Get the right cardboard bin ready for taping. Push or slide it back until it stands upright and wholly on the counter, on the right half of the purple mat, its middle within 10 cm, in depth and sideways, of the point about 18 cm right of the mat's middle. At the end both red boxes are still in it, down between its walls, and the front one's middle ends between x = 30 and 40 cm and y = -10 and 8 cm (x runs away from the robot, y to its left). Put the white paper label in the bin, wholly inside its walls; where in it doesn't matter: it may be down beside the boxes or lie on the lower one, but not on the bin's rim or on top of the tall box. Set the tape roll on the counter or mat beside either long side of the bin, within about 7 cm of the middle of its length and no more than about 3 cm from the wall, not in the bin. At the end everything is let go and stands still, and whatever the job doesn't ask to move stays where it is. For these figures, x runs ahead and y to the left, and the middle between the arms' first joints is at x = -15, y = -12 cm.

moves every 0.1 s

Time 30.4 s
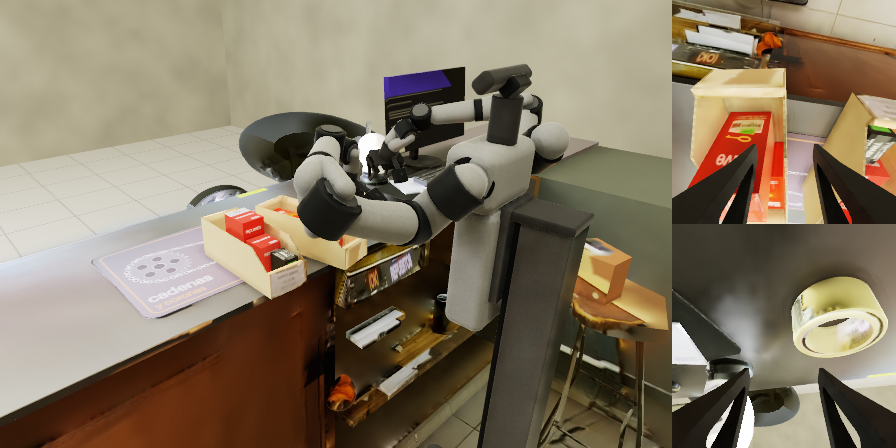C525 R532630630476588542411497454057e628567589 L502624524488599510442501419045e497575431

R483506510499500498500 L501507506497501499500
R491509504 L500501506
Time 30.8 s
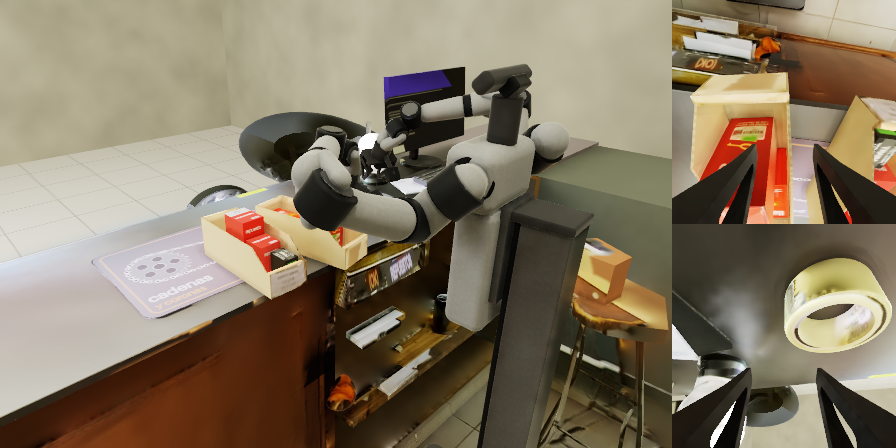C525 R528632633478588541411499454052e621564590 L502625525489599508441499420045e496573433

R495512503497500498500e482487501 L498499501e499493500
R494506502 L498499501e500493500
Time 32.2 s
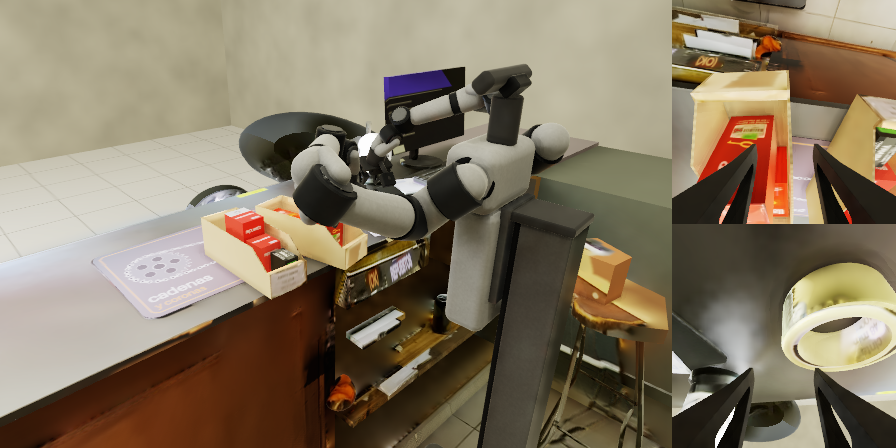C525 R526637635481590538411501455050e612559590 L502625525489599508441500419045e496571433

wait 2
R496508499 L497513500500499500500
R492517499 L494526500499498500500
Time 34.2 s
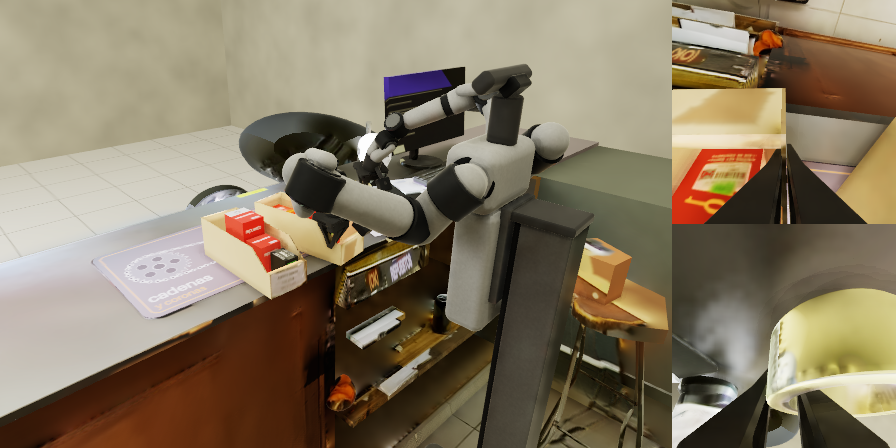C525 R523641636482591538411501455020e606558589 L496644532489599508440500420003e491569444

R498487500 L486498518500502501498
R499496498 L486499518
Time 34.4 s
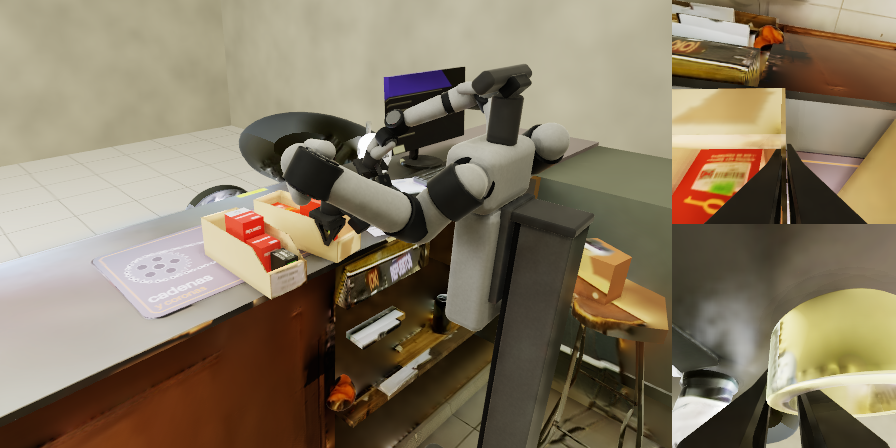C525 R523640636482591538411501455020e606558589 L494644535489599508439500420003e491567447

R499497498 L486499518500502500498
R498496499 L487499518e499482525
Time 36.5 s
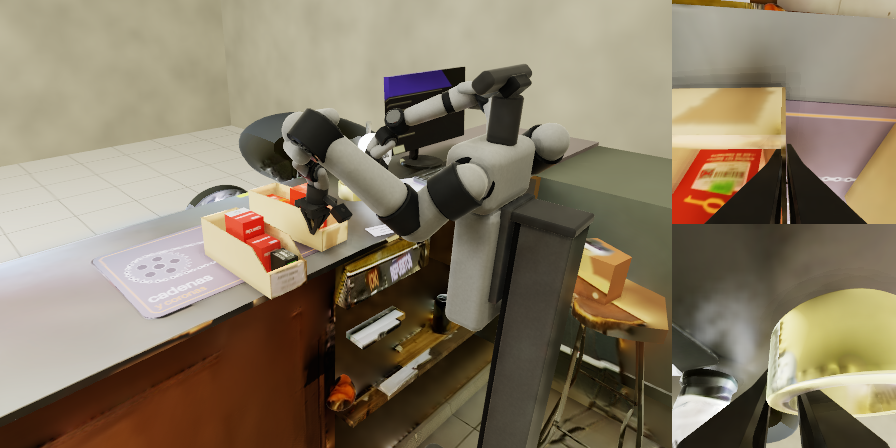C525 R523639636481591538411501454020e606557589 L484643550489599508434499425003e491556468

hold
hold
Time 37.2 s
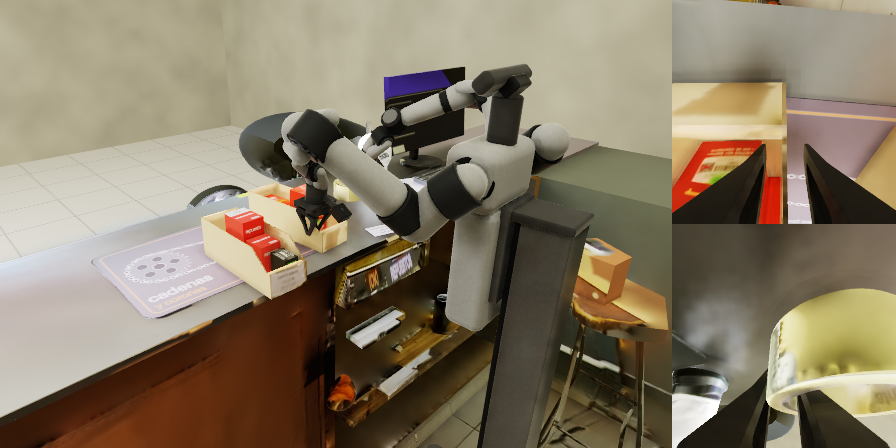C525 R517638630480590538412500453020e604556588 L484643550489599509435500424033e491556468

R485506482500498499490 L501502498500501500506
R482507480500499499490 L502502498
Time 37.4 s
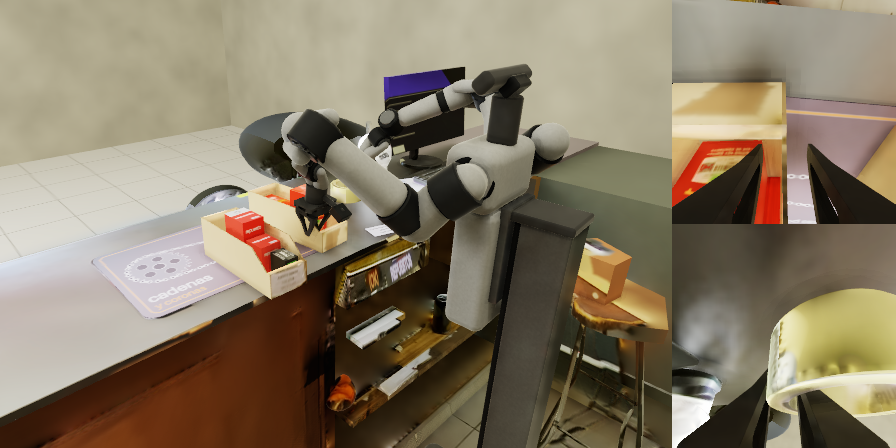C525 R515638627480590538412500452020e602556588 L484643550489599509435500424036e491556468

R475505472500497500490 L501501499
R484506480
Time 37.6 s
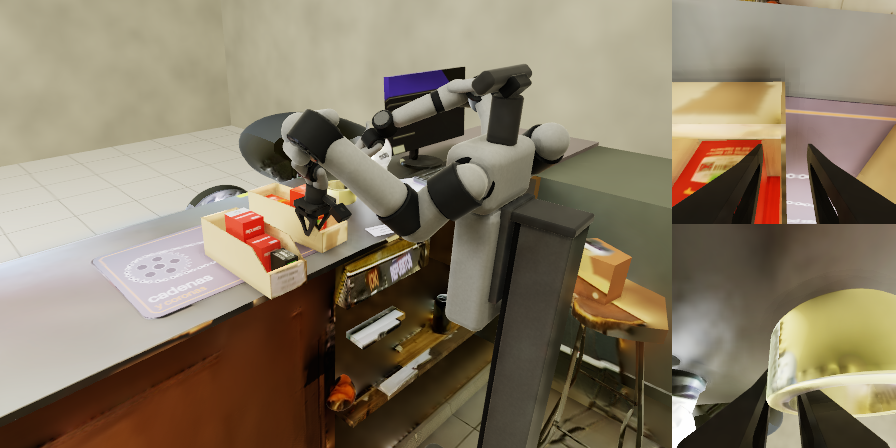C525 R510638623478590538413500451020e599555587 L483643550489599509435500424036e491556467

R486508482500498499490 L502491498
R481510478499498499490e486510500 L503481497
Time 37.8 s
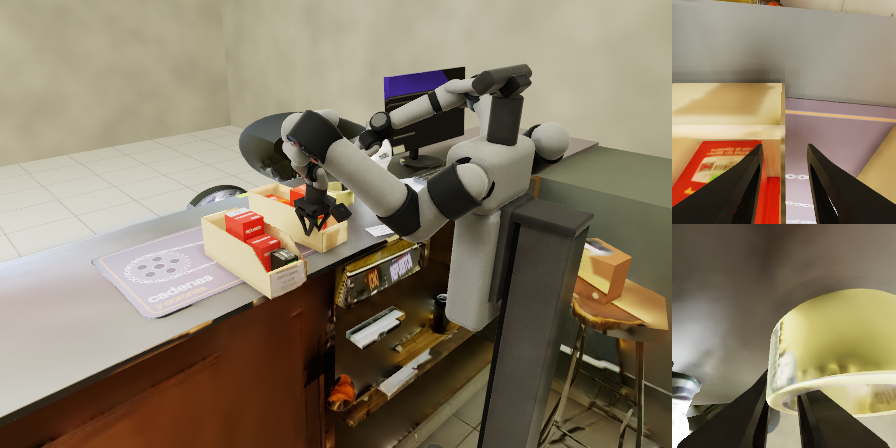C525 R506639618478590537414500449020e597556587 L484643549490599509435501424036e491556467

R477509473499497499490e484511499 L504476497
R485513483 L499466495
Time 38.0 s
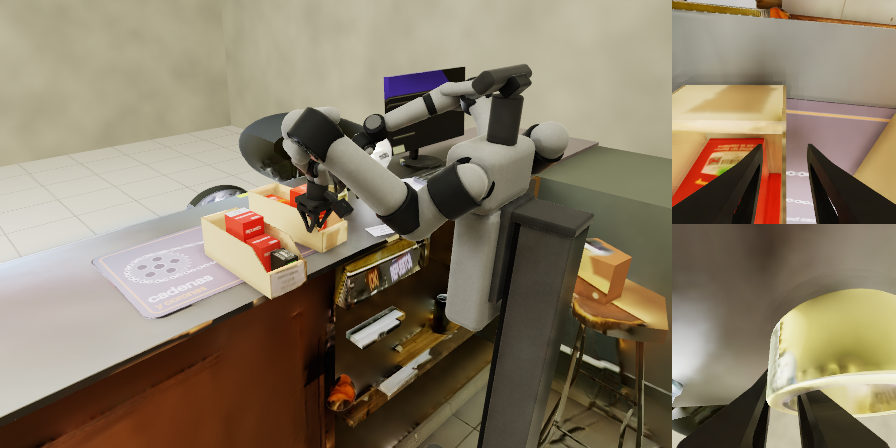C525 R502639613477590536415500447020e594558587 L485639549491599509435501424036e491554465

R492517492 L498460490501501503500
R493518492 L498459489501501503500
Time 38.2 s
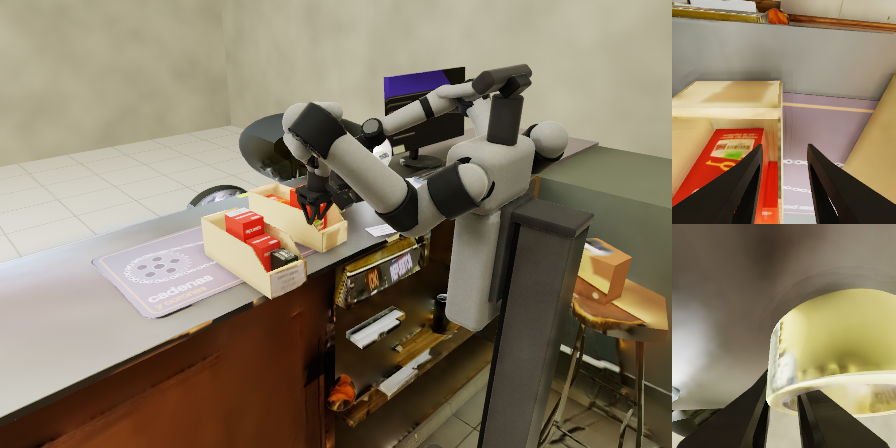C525 R500642611478590536415500447020e592559586 L485632547490599510434501424036e492552461

R493518493 L492465483503501505518
R495519495 L487472476504503506518
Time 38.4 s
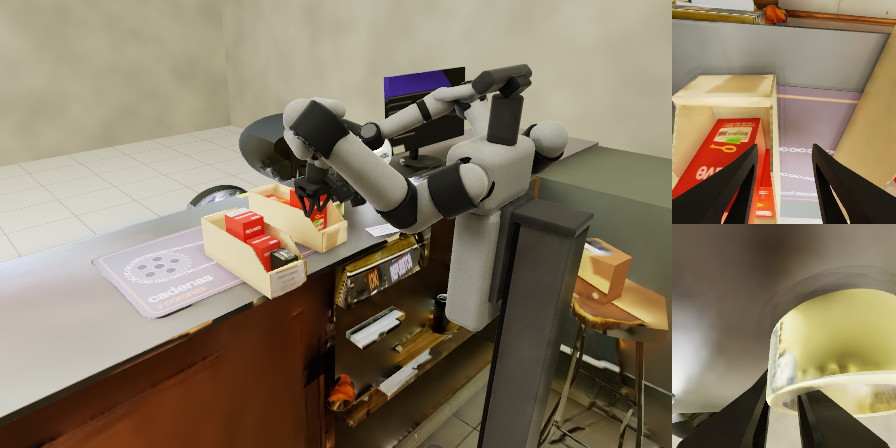C525 R499644610478590537415501447020e590560586 L485627544489599511434501425043e493550457

R496520496 L485475473504503505510
R497513498500500500522 L484473474505502506516
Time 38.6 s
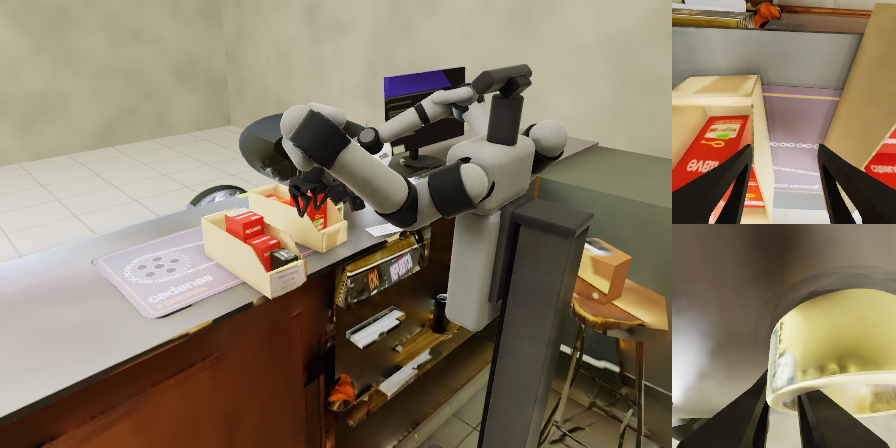C525 R499648609479591536415501448020e589561586 L482624538487598514432502426053e494552449

R498506500500499501522 L485472474505503507515
R499503502500499501519 L485473474505503506508
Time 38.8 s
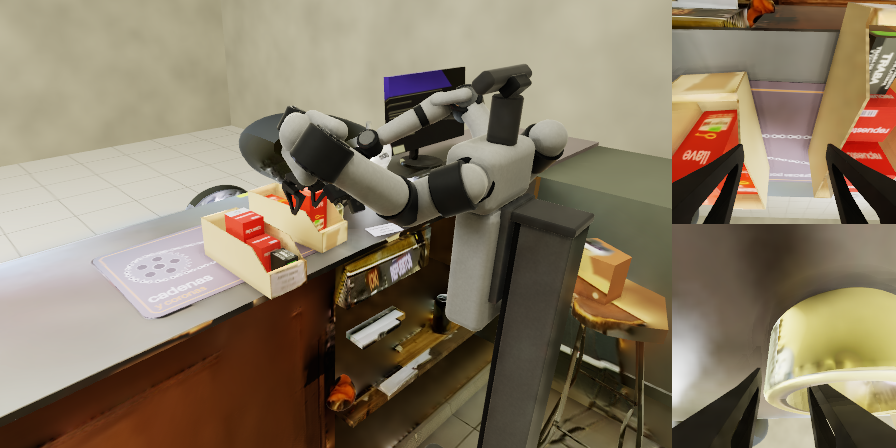C525 R499649608478591536415501447038e588562586 L479618531483597518430501428067e495557439

R501488500498504501500 L482470469506503507515
R504473498496509501500 L480466463507504508514
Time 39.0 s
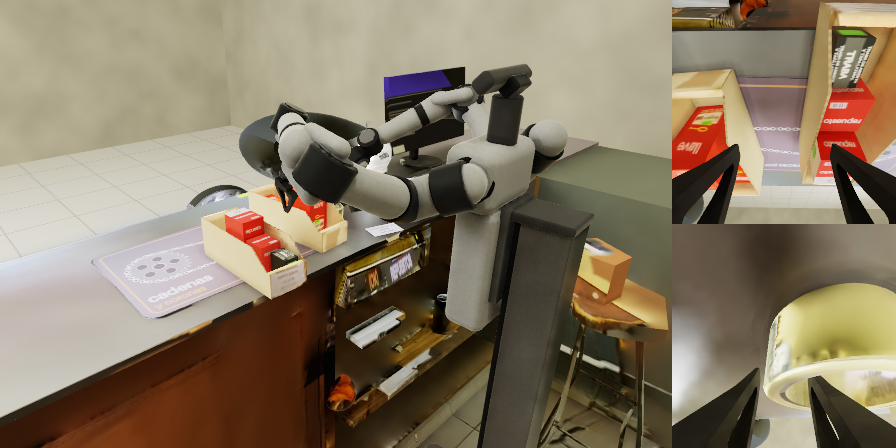C525 R499646608479592534413499450040e590561586 L476613524480596521428501430076e496564432

R508468496494513502500 L482468467507503507517
R512475495493515503500 L484472473506502506511
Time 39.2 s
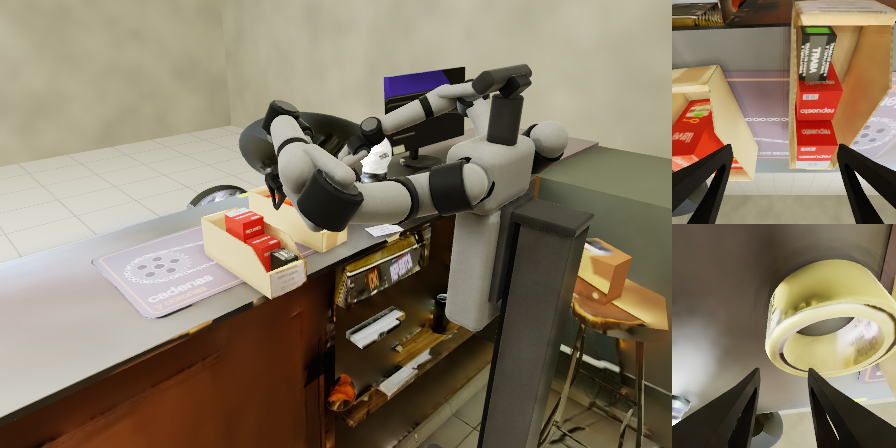C525 R500639607480592533409495459040e593558586 L473609517477594525427500432086e498572426

R517491494491517502507 L491482486504501503506
R517500493491517502507 L495488497503500502500
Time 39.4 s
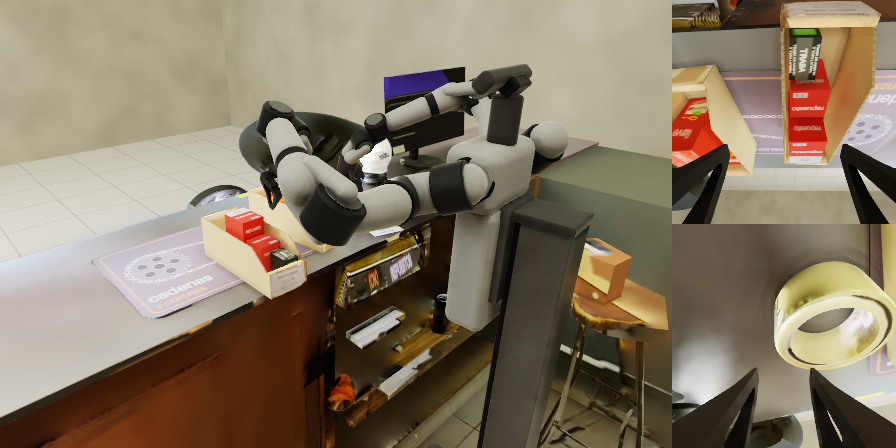C525 R503637605482594529405491471044e597558587 L472607515477593527426501433090e499575424

R517506492491516502508 L498492501
R518508491490516502506 L498492501
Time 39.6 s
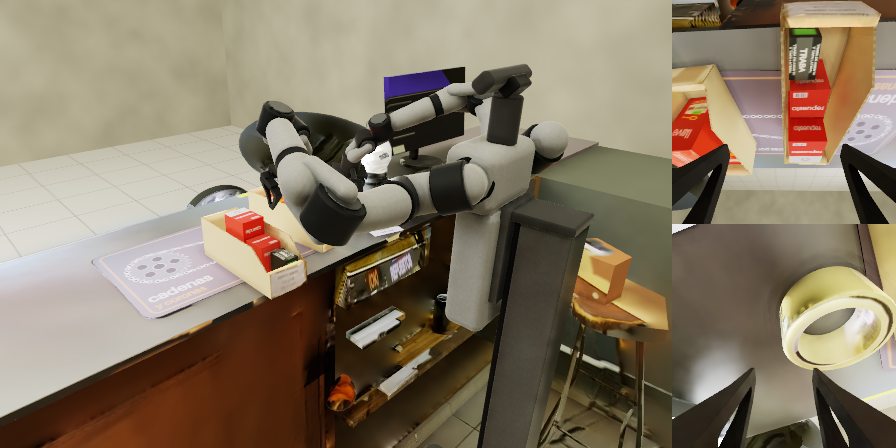C525 R506637604483595526402487482048e600558588 L472607515477593527426502432090e499575424

R519509492490517502508 L498492501
R520510491490517502505e514500502 L498492501
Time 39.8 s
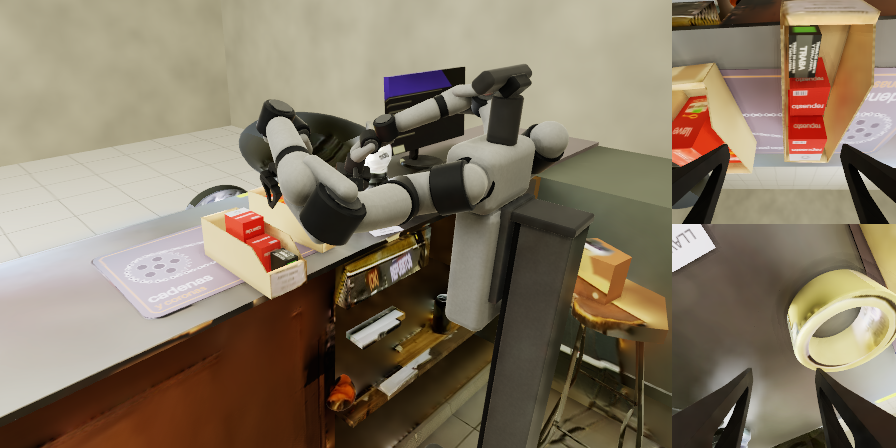C525 R510638602484597521401485495053e603559588 L471606515476593528426501433090e499575424

R520511490490516502507e512497501 L499495501
R518508492491516502505 L499497500
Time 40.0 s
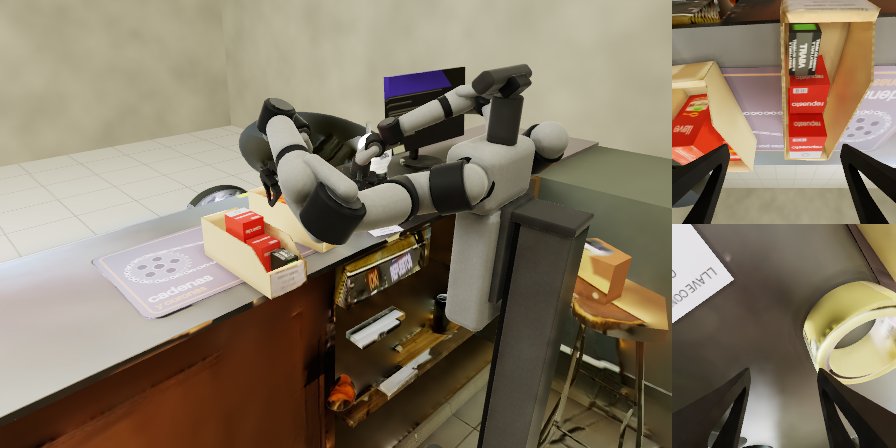C525 R514640599486598515402484508057e606559588 L471606515476593528426501433090e499575425

R516504495492517503507 L499498500
R517506493491517503505
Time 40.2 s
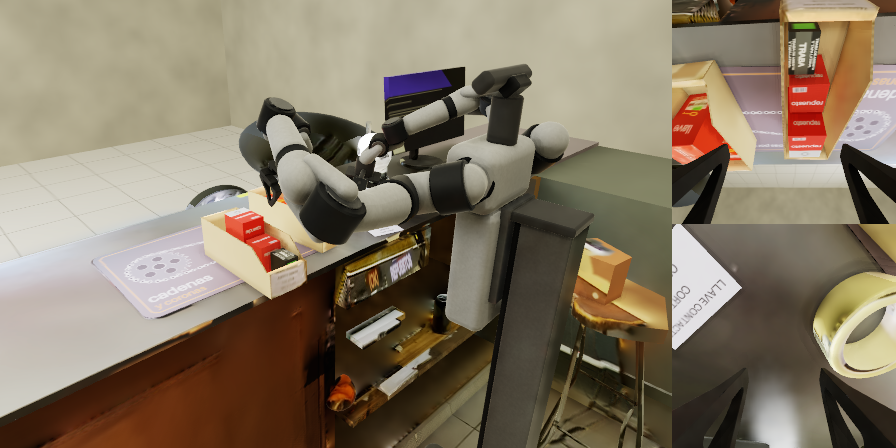C525 R516640599485598513403483518059e608559589 L471605515475593528426501433090e499574425

R517507491491516503508e513500500
R518508491491516502506e512499500
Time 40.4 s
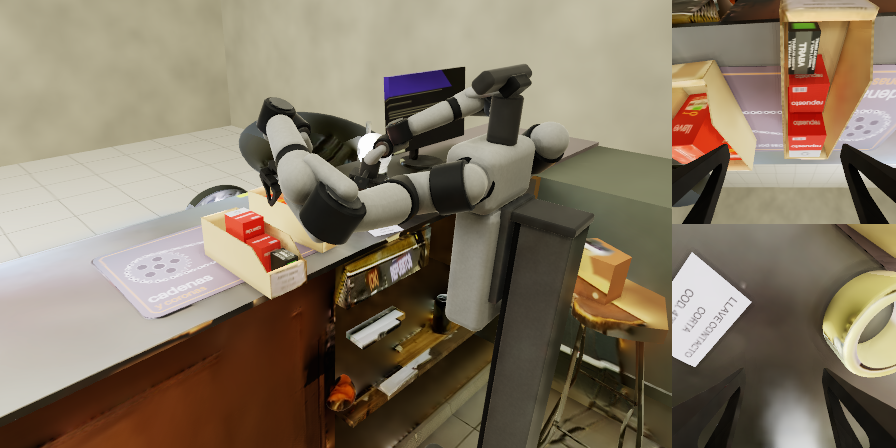C525 R521641596484599506407483533065e612560589 L471605515475593528426501433090e499574425

R518507492491516501507
R515503493492517503505
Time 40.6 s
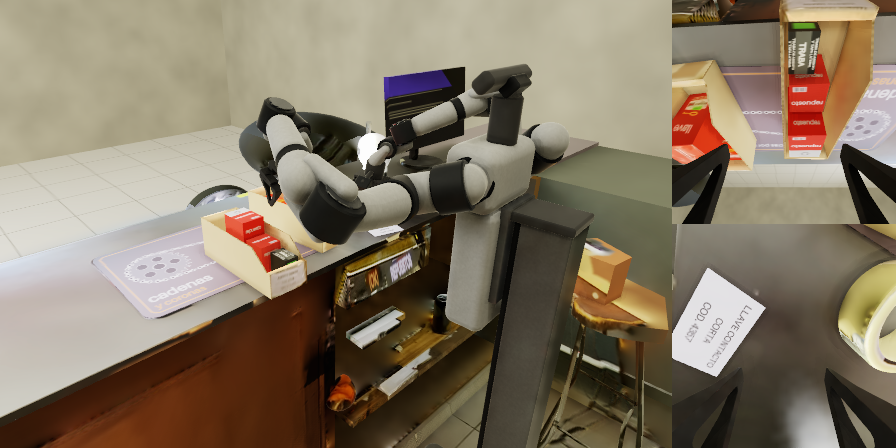C525 R523642595484599503410484541068e614560589 L471605515475593528426501433090e499574425

R516506492491517503507
R518509491490516503506
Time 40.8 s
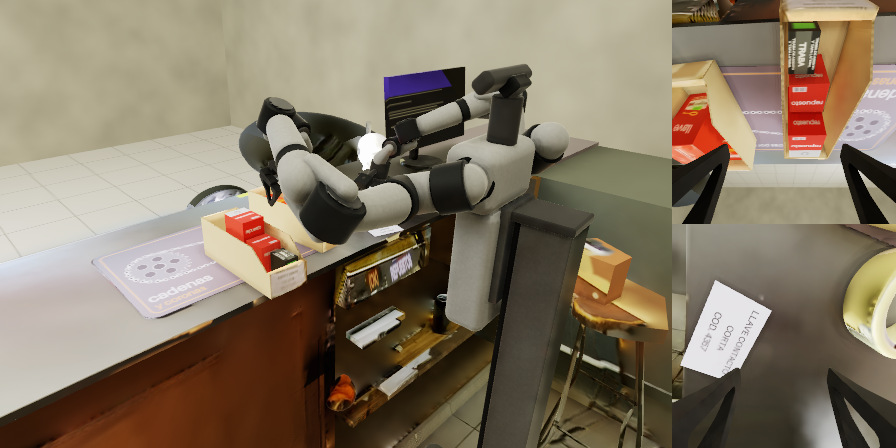C525 R527641593481598499418485555073e619562589 L471605515475593528426501433090e499574425

R519510491490517502508e516507500
R518509490491517502505e515506499
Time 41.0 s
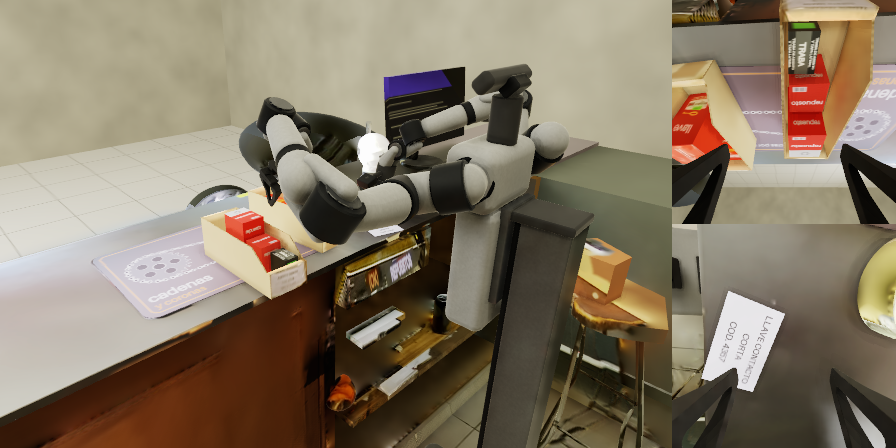C525 R530643590479598494425488566077e622564589 L471605515475593528426501433090e499574425

R518507493492516502507
R515504494492516503505
